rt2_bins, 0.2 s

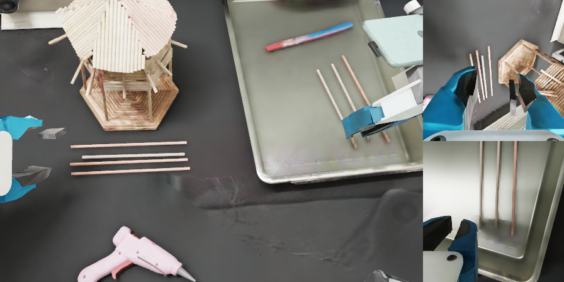R 268 -324 63, 23 19 -96, 15 -98 -15, 15. L 271 139 115, 45 -37 -81, 84 -12 52, 28. Camera 5 32 697, 39 -18 -90, -19 -98 11

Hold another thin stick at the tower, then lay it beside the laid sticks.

0 128 128 128 128 128 128 221 127 130 132 128 123 128 194
